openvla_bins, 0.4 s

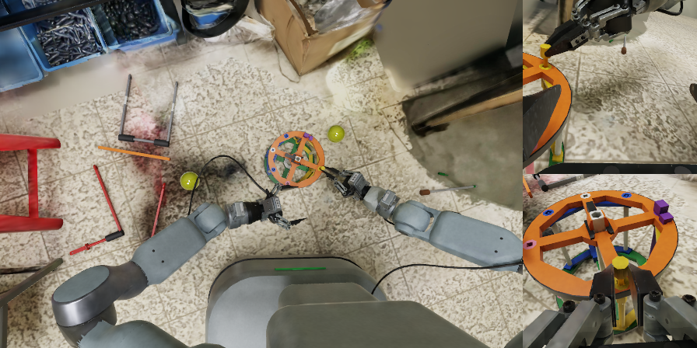R 208 -15 963, -74 -49 46, 59 -80 10, 12. L 131 90 917, 94 -15 29, 23 93 -28, 100. Camera 1105, 9 -5 -100

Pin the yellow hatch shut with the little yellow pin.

127 128 133 128 128 128 0 128 128 128 128 128 128 252
